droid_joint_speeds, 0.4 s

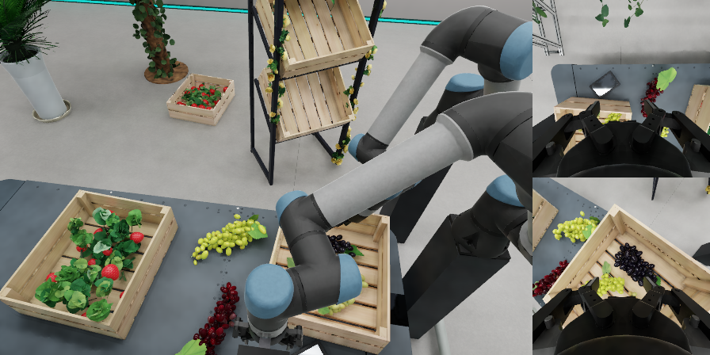R joints -136 -49 105 -157 -108 98, 415 240 223, 34 -10 -94, -79 -58 -22, 85. L joints -156 -54 84 -120 -90 -67, 577 652 343, 0 0 -100, 100 2 0, 85. Camera 549 861 1123, 10 -66 -74, -99 -15 0

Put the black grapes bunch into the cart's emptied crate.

[0.05, -0.22, -0.01, 0.21, 0.10, 0.02, 0.00, 0.00, 0.00, 0.00, 0.00, 0.00, 0.00, 0.01]
